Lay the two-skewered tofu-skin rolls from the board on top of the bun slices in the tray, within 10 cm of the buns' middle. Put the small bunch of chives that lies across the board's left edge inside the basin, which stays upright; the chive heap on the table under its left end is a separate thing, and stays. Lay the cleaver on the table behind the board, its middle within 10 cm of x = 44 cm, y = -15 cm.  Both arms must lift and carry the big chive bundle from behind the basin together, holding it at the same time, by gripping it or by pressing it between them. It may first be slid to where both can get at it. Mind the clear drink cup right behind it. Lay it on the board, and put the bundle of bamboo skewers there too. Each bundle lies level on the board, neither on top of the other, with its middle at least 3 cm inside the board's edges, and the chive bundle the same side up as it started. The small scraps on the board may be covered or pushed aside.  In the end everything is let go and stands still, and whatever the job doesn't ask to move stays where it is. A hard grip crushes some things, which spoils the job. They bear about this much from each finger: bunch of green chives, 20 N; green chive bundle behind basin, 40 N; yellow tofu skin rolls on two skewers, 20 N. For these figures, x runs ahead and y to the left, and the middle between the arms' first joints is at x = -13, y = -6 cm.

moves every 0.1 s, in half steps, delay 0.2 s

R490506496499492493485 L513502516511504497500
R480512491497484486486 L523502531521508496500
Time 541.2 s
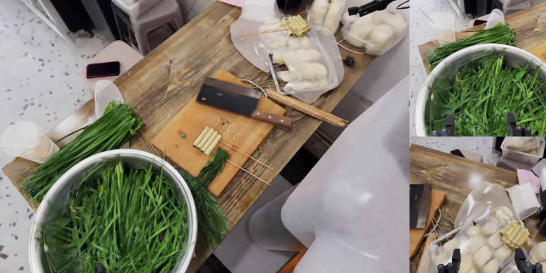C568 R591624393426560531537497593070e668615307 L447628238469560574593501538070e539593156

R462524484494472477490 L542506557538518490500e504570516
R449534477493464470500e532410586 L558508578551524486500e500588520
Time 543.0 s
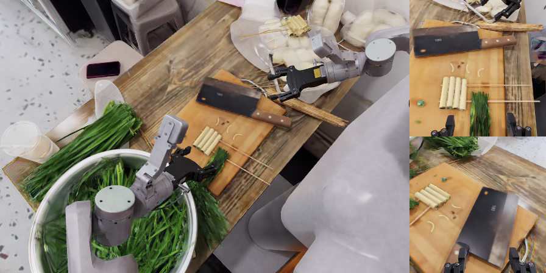C568 R545665353411546504503496600056e670593339 L499657300549568554583484446070e476614186

R489510452494534508500 L531550509479520538500
R489506466494518506500 L527534507490514521500
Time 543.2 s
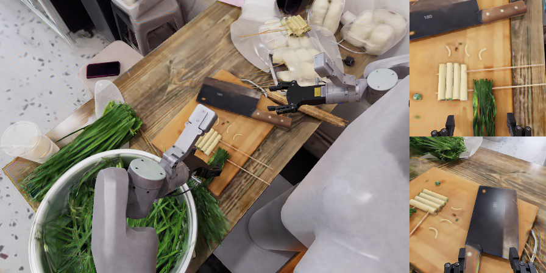C568 R545668347412543520520497598056e671598332 L502666301536584541581494442070e472618196

R493502487499506501500 L511520500496506510500
R496500496 L508504500
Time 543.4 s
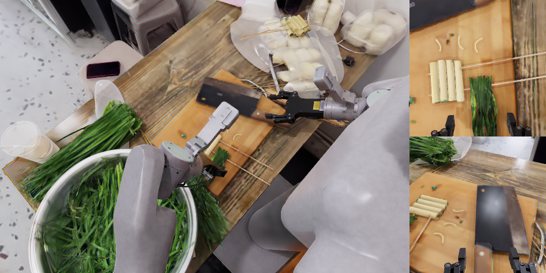C568 R544669342413541528530499595056e671604325 L505670302528590533578499437070e469619204

hold
hold
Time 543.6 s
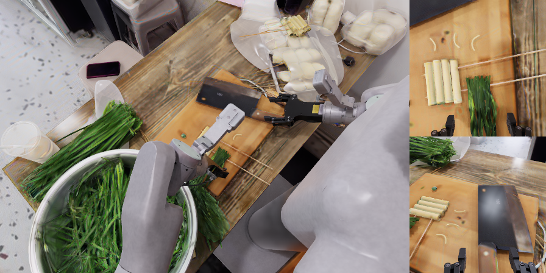C568 R543670341414541529532500595056e671606323 L506672302526591531576501436070e468620206

hold
R486512506499500496500 L501516499494500506500
R472526511497500492500 L500532494487502510500
R466538514497500494500 L503546494489502508500
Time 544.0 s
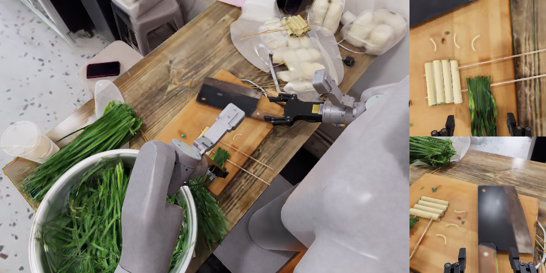C568 R543670341414542529531500595056e671607323 L505672302525592531577501436070e468620206

R467548516499500496500 L500554497490502507500
R480544511499502496495 L503544494494500503495
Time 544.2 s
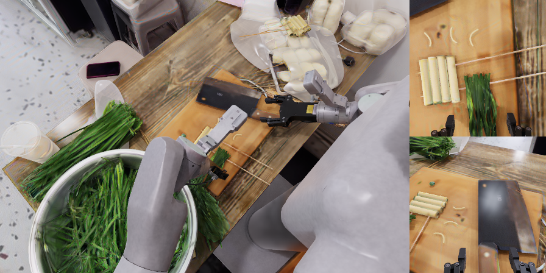C568 R540674342415545528531500595056e669611323 L505676302522594527576501435070e468620209

R490530507500502500495 L503530497497500500495
R497516500500500500490 L500516500499500499490
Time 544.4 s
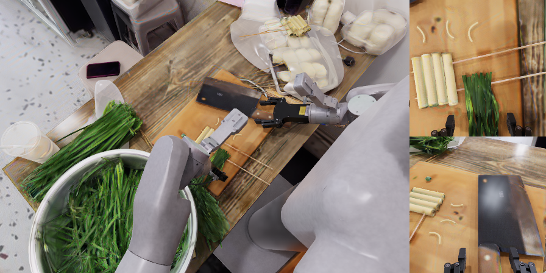C568 R538679343416547528531500595055e666616322 L505681301520595524576501435070e468621210

R500508500500500500490 L500508500500500500490
R499500499500500500490 L500504500500500500490
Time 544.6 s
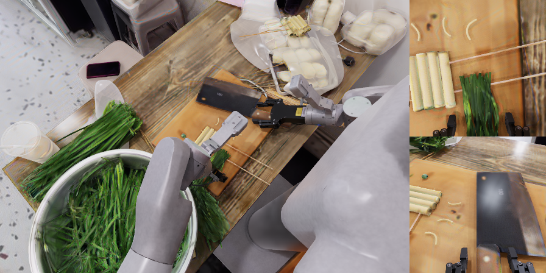C568 R537681343416547528532500595051e665618322 L506683301520595524576501435065e468622210

R499502499500500500490 L500502500500500500490
R499500499500500500490 L500500500500500500490
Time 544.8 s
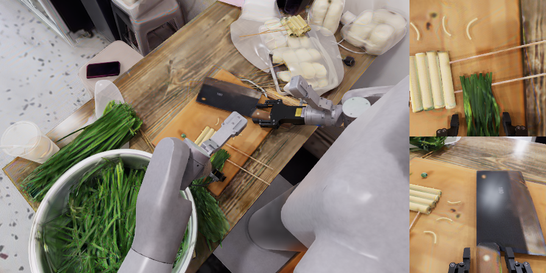C568 R537682343416547528532500595044e665618322 L506684301520595524576501435057e469622211

R500500500500500500490 L500502500500500500490
R500502500500500500490 L500502500500500500490
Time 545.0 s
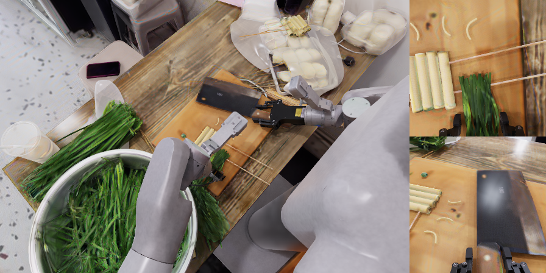C568 R537682343416547528532500595037e665618321 L506684301520595524576501434052e469622210

R500502500500500500490 L500502500500500500490
R500490500500500500490 L503484508500500500490
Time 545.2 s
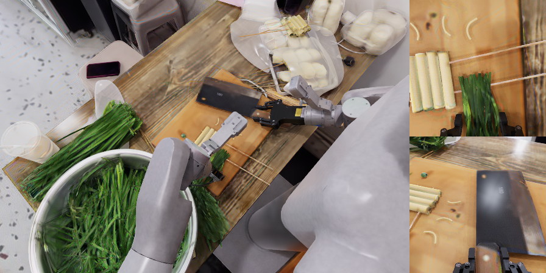C568 R537682343416547528532500595032e665618321 L506684301520595524576501434049e469622210

R500478500500500500495 L508468517500500500495
R497460503501500501495 L513448544510500493495
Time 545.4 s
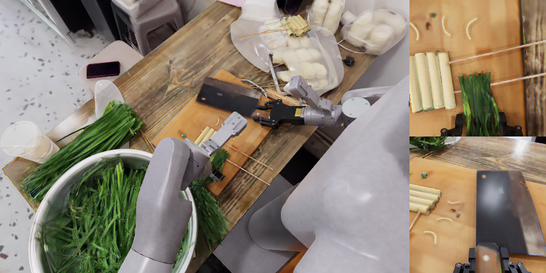C568 R537682343417547528532500595032e665618321 L506684301520595523576500435048e468622211

R493448507501500501495 L518438564517500486495
R493454507501500501505 L511446559517498489505e497502523
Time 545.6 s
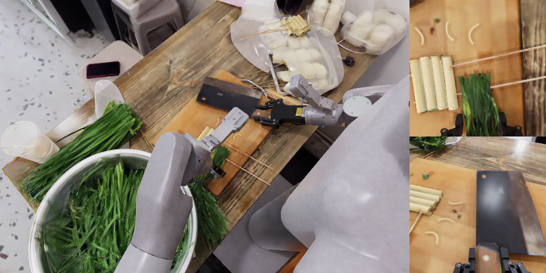C568 R537679343417548528532500595032e666617322 L508679305522594525576500434048e468622214

R494462506 L508460545513500490500e496498518
R497480503 L500480523507500496500
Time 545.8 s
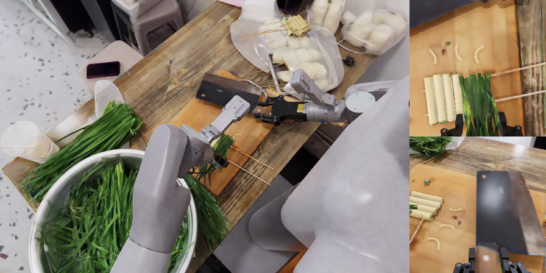C568 R536674344417547528532500595032e666616323 L509673311527591531576500435048e468623216

R497488503 L497492508
R500494503
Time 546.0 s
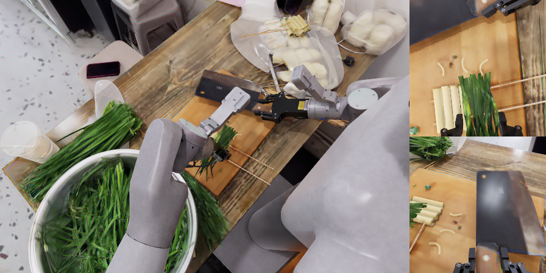C568 R536673344417548528532499595032e667615323 L510671313528590533576500435048e468623217

R500494503
R499496501
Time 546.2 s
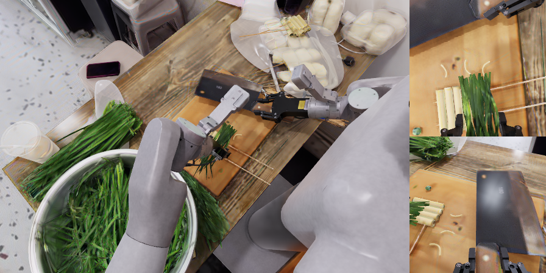C568 R536672344417548528532499595032e667615323 L509671314528590534576500435048e468623217

R497494503
R499496501
R499496501
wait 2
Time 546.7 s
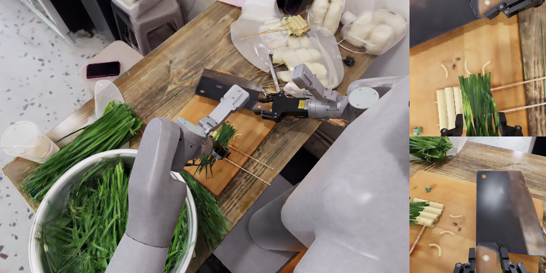C568 R536672344416547528532500595032e667615323 L509671314528590534576500435048e468623217

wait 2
R493500507500496503500 L497484503503504500500
R483500514501492504500 L493468507507506499500
R470498530503486506500 L484436513513508496500
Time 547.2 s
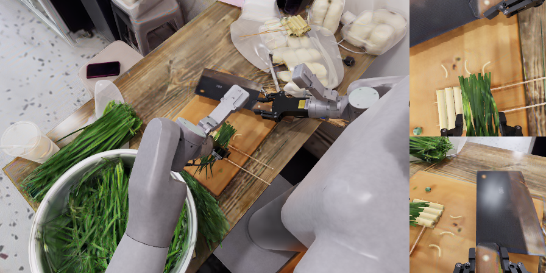C568 R536672344416547528531500595032e667615323 L509670314529590534576500435048e467623217

R459494538504482507500 L480414514517508494500
R446490556507476507500 L458398506520504497500
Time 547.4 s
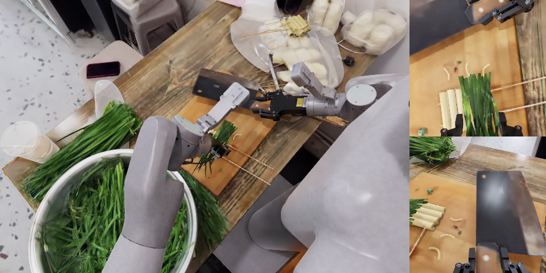C568 R534672345414546524527501596032e666616325 L509666315531588536574501433048e467621217

R438488565506472506500 L441392491516500499500
R432486576507472504500 L414430459506490503500e487428428
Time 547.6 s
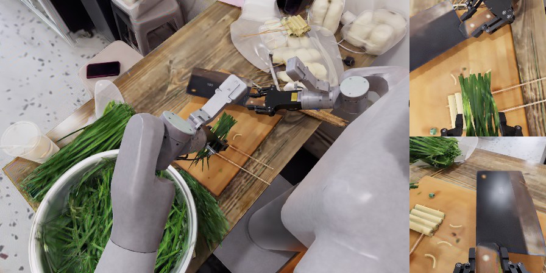C568 R529672348412543517520501598032e663618330 L507657316535585540572503431048e465618215

R428488578506474503500 L398468432497484508500e500422404
R428492578504476501500 L388498411489480511500
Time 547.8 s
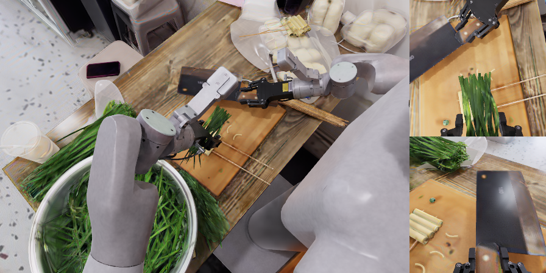C568 R523671354410542508509500600032e658621336 L501647313535583544572505431048e464613210

R426490576504476501500 L396506409487480510500
R425490575503478503500e409538548 L397512408486478508500
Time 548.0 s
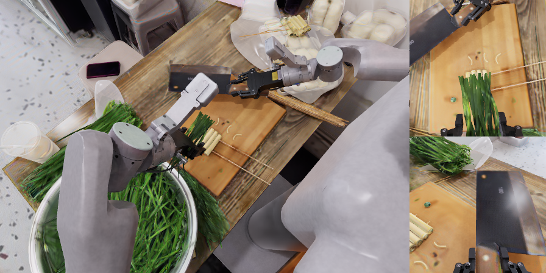C568 R517671360409542499499499600032e652624343 L491645306530585544576506436048e464605200

R425490575503478503500e401534545 L397510408486478508500
R426492571501480504500 L397512408486478508500
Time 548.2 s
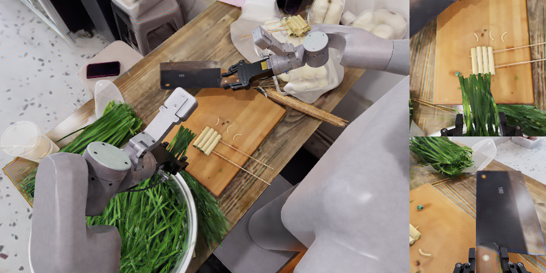C568 R511671367410542491489499599032e644627348 L481646297525587542580506440048e467599191

R426492571501482504500 L400514408484478507500
R438502559501484501500 L415524423484482504500
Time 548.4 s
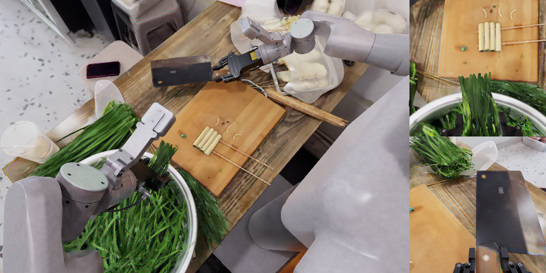C568 R504672373411542483481499598032e634631352 L471647288519590540584506446048e470593184

R445510549501484501500 L432534440489486503500
R459524535500486497500 L453548456492488500500
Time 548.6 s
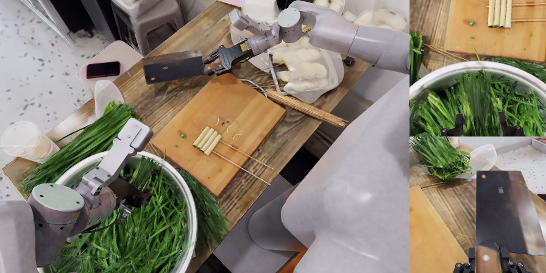C568 R498672379412542477474498597032e625632357 L461648280514592536587506452048e473589180

R466532528500486494500 L463556463490490499500
R475536520500484494500 L475562472492492497500
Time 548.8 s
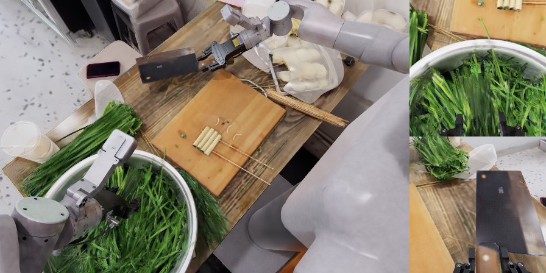C568 R494675383414542472468498595032e616631360 L455652275512593534589505455048e474587178

R477538517500486492500 L477566480494494497500
R482532513500492494500 L484560484494494497500
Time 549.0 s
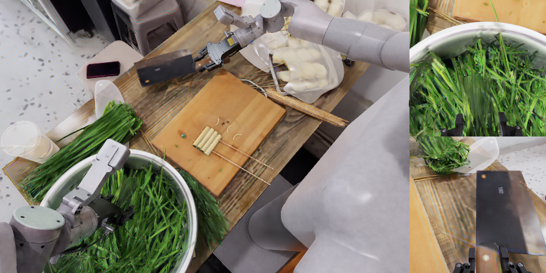C568 R492679385417544467463499593032e609631362 L452657271511594531591504458048e474587178

R484522510 L489552486494494497500
R492520503 L494538492
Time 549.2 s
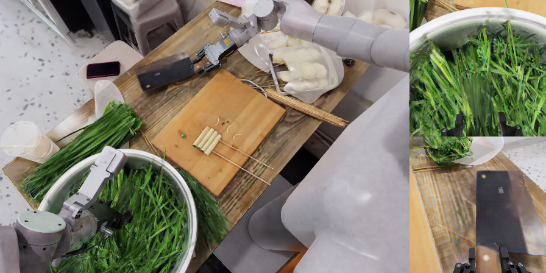C568 R491683386419547464459499591032e602629363 L450663270511595530592502460048e474588179

R496518499 L499532496
R497510497 L500518497
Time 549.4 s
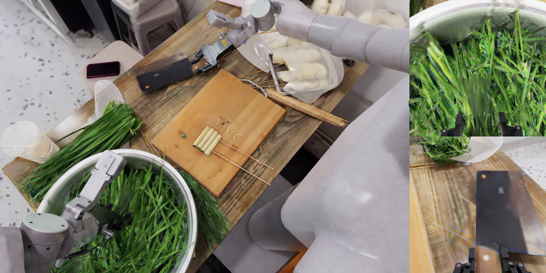C568 R489685387420547463458499591032e599629363 L449668269511595529592501462048e474589179

L500508497
L497502497
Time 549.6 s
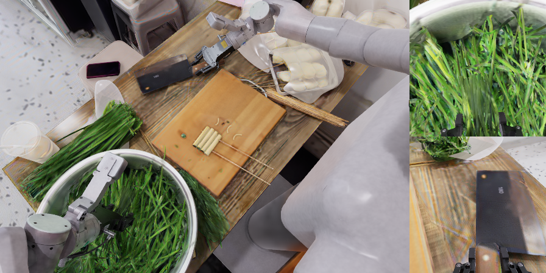C568 R489687387420547463458499591032e598629363 L449670269511595529592501462048e473590179

L497502497
hold
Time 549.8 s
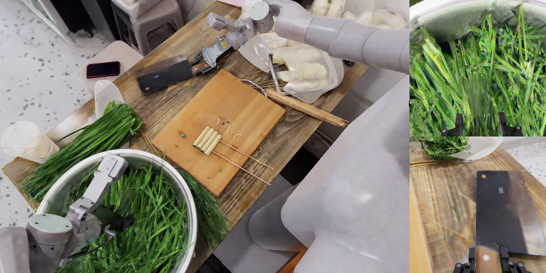C568 R489687387420547463458499591032e598629363 L449670269511595529592501462048e473590180

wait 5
R500498500499500499517 L500500500500500500515
R500498500499500499517 L500500500500500500515
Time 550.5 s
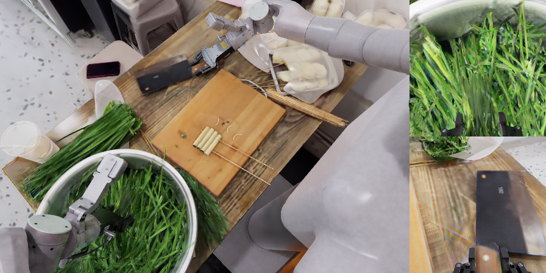C568 R489687387420547463458500591032e597629363 L448671268511595529592501462048e473590180

R501500501501500499512 L500498500500500500511
R503500500 L500496500
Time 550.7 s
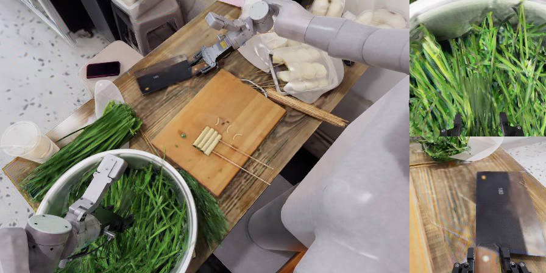C568 R489687387420547463458500591040e597629363 L448671268511595528592501462056e473590180

R504488501 L500478500
R504476501 L500460500
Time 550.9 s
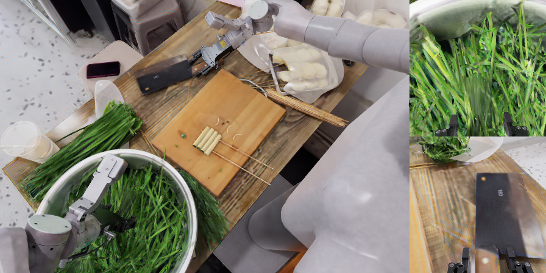C568 R488686387420547463458500591047e598629363 L448671268511595528592500462062e473590179

R503452500501498499500 L496424504503500503500
R504434499501498496500 L493400504504502504500
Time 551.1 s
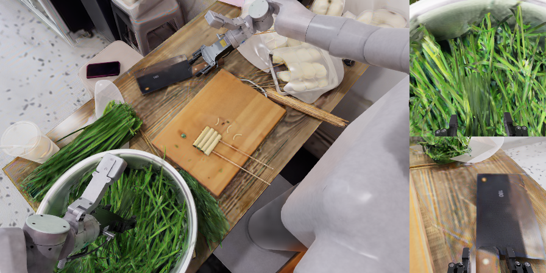C568 R489684387420547463458500591047e599629363 L449668268512595528592500462062e474589179

R511430472506494486522 L443410511510500516495
R517432443509490477522 L400432515513496527495
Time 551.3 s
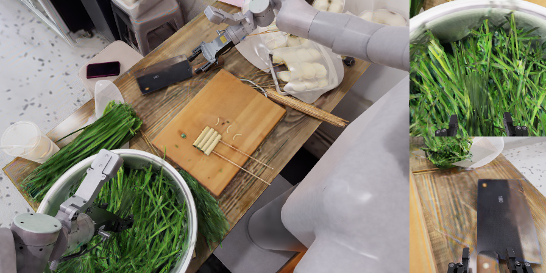C568 R489679387421548462457500590047e601628364 L449661268512595528592500462062e474588178

R523452410510484473515 L373464514514494528490
R526468395510480473500 L363484518513496527490
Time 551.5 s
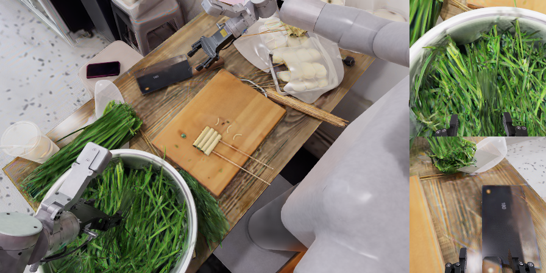C568 R490672383425554462456502590060e605626366 L442653269505595532592508462060e474587178

R527478388514478475500 L359498517508498525490
R526478390517478475500 L359498520507502524490
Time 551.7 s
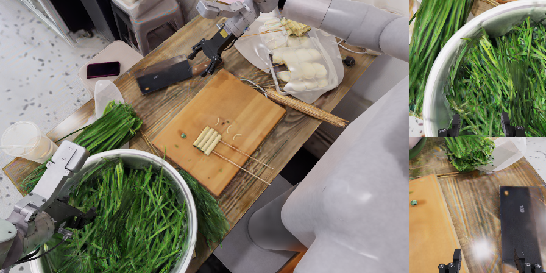C568 R492668373433562459451504587069e608624367 L428650270495593536591519463053e473588180

R527484385518476476500 L361508520503504523490
R524488388521474479500 L363518521499504521490
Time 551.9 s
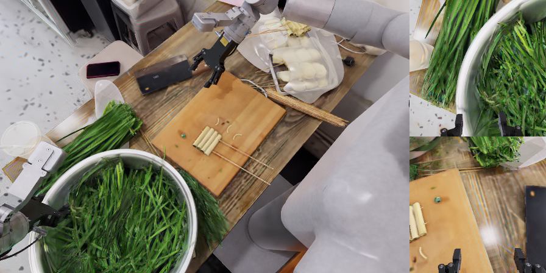C568 R495666362442570458445505584069e608623369 L413650272486591538588529463046e470592184

R526502390523470483500 L385558518489508514490
R523510390524466484500 L404588514479510507490
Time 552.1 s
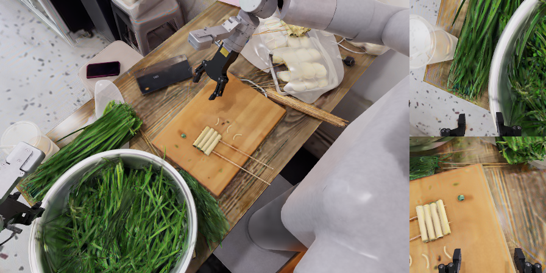C568 R498665351453578459439505579069e607621370 L398651273478590538585537461039e467597191

R520518407523466486500e449468517 L429600511470510501490
R513516422521468490500e446462517 L443594511469510500490
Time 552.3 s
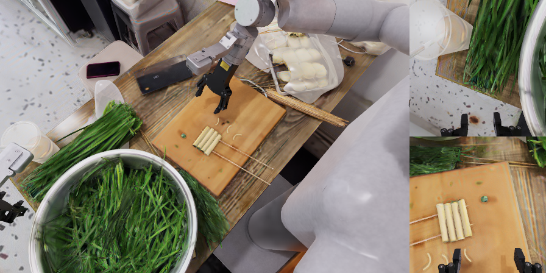C568 R502667337465585462429502570069e602619371 L384661274475592531580538454031e462602203

R509514455514480494500 L462568513479506501490
R504510467507488499500 L476544510487502501490
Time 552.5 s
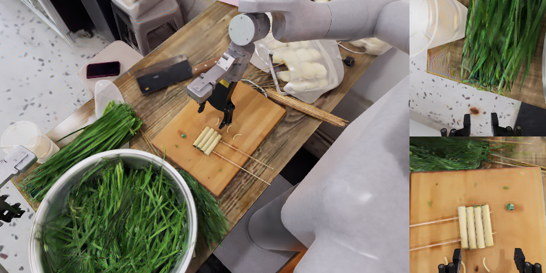C568 R503669330471588463423501564069e598617372 L380668274475594523579534449026e460603212

R503506486 L486520503493500501490
R501502493 L497506503499500501492
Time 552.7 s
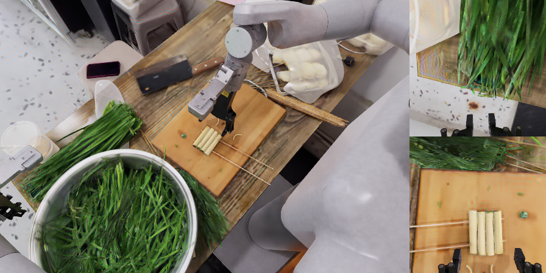C568 R504670326475590465419500559069e595615373 L376675275475595517578530445019e459604221

L499498501501500501493
L500500500500500500495
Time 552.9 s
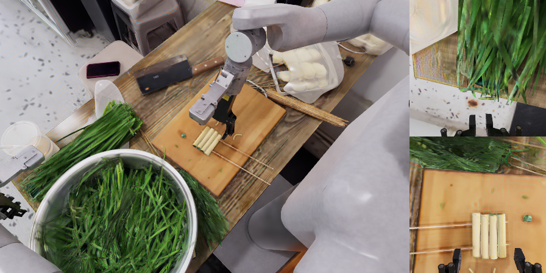C568 R504670325475590465418500557069e594615373 L375676276475596515577530444010e458604224

L499500501501500499495
hold
